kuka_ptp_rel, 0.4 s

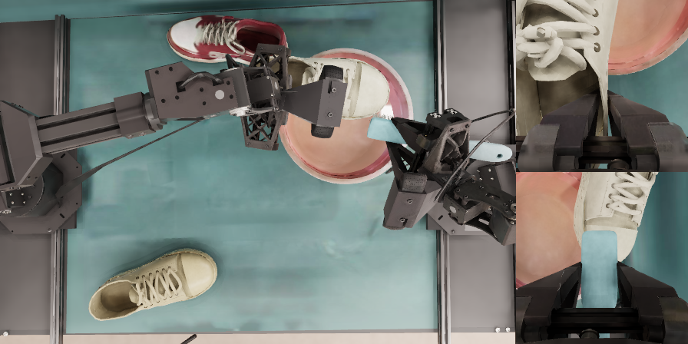R joints 15 -38 43 -47 71 18, 85 -225 255, 61 43 -67, 76 -5 65, 31. L joints 13 22 -24 5 72 22, 146 -49 210, 14 -31 -94, -97 12 -19, 3. Camera 4 -9 854, 3 0 -100, 0 -100 0

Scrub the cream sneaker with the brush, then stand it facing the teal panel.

R: PTP_REL {A1 10.95, A2 5.82, A3 6.61, A4 -14.04, A5 6.76, A6 10.37}
R: GRIP(0.0)
L: PTP_REL {A1 0.36, A2 0.49, A3 -2.56, A4 -0.76, A5 1.28, A6 1.33}
L: GRIP(0.0)
